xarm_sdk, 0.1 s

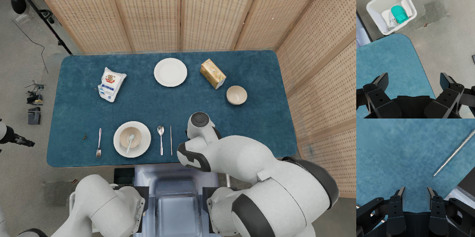R 289 -94 66, -7 -3 -100, -75 -66 7, 35. L 262 704 192, -1 0 -100, 32 95 0, 85. Camera 72 4 1107, 32 -1 -95, 1 -100 1
right.set_servo_cartesian([288.5, -93.9, 66.1, 175.8, 1.5, -48.7])
right.set_gripper_position(354)
left.set_servo_cartesian([262.2, 703.9, 192.2, -179.7, -0.4, 161.2])
left.set_gripper_position(850)

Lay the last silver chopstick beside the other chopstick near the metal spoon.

right.set_servo_cartesian([285.7, -130.0, 67.2, 176.2, 1.2, -58.5])
right.set_gripper_position(353)
left.set_servo_cartesian([262.0, 703.8, 192.2, -179.8, -0.4, 161.2])
